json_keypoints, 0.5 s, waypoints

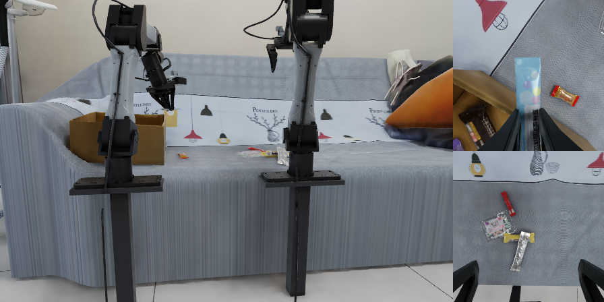R 272 -275 306, 46 -1 -89, 1 -100 2, 98. L 413 120 171, 18 -34 -92, -79 -60 6, 19. Camera -790 80 226, 97 -14 -18, -14 -99 0
{"right": {"points": [216.2, -273.2, 412.4, 271.1, -215.9, 304.7, 272.8, -334.1, 307.5]}, "left": {"points": [390.9, 160.3, 282.3, 397.2, 108.1, 172.6, 428.1, 131.6, 170.2]}}

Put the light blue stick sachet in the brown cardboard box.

{"right": {"points": [216.1, -273.2, 412.4, 271.0, -215.9, 304.8, 272.6, -334.0, 307.6]}, "left": {"points": [392.3, 226.6, 302.4, 404.5, 171.3, 195.3, 431.6, 191.4, 193.3]}}
